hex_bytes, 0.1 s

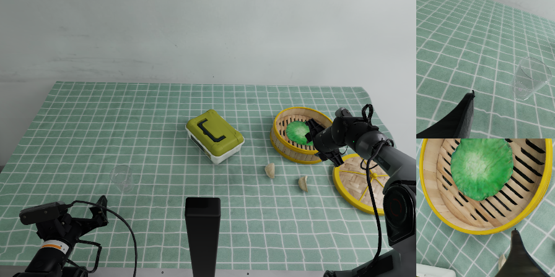R 322 616 499, 4 88 48, 51 40 -76, 36. L -306 609 304, -2 39 92, 97 -22 11, 100. Camera 739, 0 76 65, 100 -1 0

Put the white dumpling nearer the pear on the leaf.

79E83F8017C37AC6B6A1B800800800800800800000
